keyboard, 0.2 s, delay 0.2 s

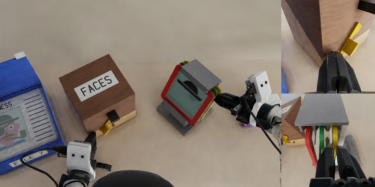R 187 735 366, -75 38 55, 67 42 61, 5. L -112 805 293, 16 26 95, 99 2 -17, 0. Camera 859, 1 89 45, 100 -1 0

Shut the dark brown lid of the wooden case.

R> x5 L> s3
